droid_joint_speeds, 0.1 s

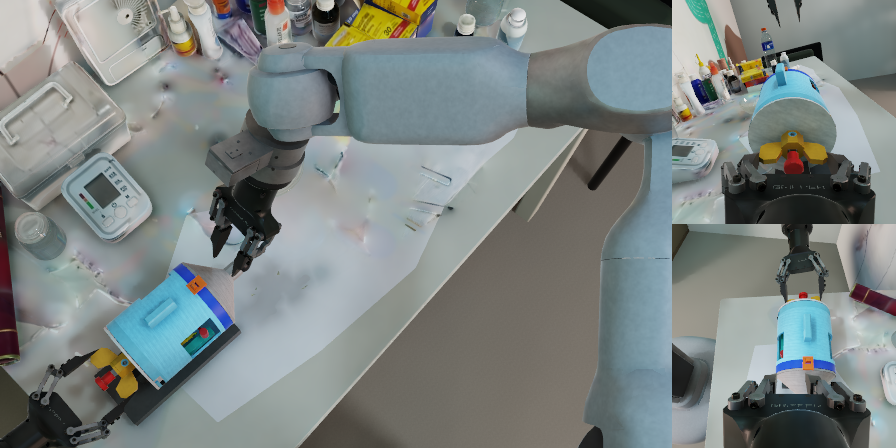R joints 40 53 -88 89 56 -22 -57, 477 -55 259, -9 49 -87, 99 13 -3, 34. L joints 16 -28 58 -75 -49 -31 46, 480 153 119, 19 -91 -37, -97 -11 -21, 78. Camera 126 24 1280, 28 -21 -94, -59 -81 0

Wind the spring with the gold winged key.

[0.00, 0.00, 0.00, 0.00, 0.00, 0.00, 0.00, 0.67, 0.25, 0.29, -0.09, -0.58, 1.50, -0.16, -1.49, 0.28]
